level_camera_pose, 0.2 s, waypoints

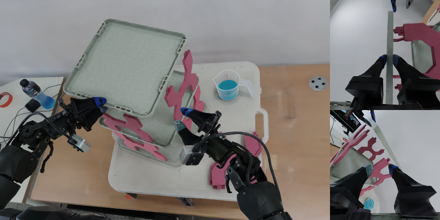R -117 651 339, -71 -17 68, 49 -81 31, 38. L -301 601 376, 91 4 40, -6 100 2, 14. Camera 993, -20 86 48, 97 23 0
R471663335429483568549419531038 L425650344591504540494600502014

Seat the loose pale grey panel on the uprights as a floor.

R467668328430479568559429539038 L426650344592503539497600501000
